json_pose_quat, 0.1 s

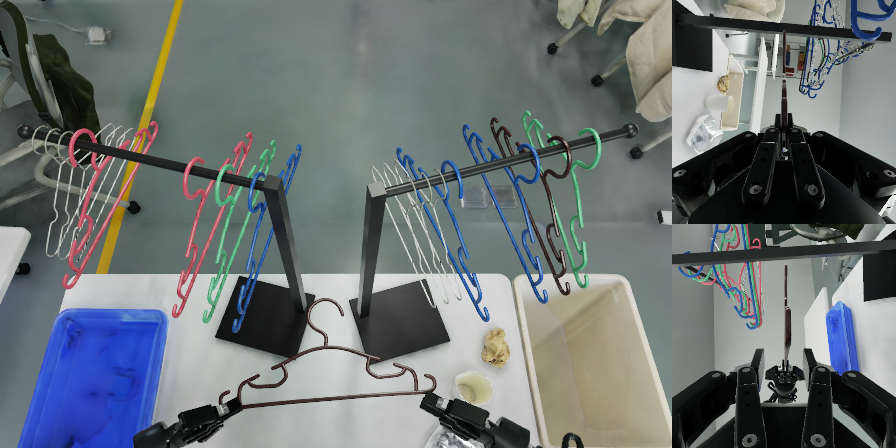R 292 -173 336, 46 88 -4, -8 0 -100, 39. L 280 166 332, 49 -87 -3, 9 1 100, 6. Camera 159 -25 1223, 48 2 -88, 2 -100 -1
{"right": {"position": [0.292, -0.173, 0.336], "rotation": [0.678, -0.694, 0.195, -0.144], "gripper": 0.039}, "left": {"position": [0.280, 0.166, 0.332], "rotation": [0.679, 0.687, 0.210, 0.149], "gripper": 0.006}}

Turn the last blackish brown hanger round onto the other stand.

{"right": {"position": [0.265, -0.183, 0.335], "rotation": [0.673, -0.696, 0.203, -0.147], "gripper": 0.040}, "left": {"position": [0.281, 0.180, 0.332], "rotation": [0.660, 0.699, 0.206, 0.184], "gripper": 0.000}}
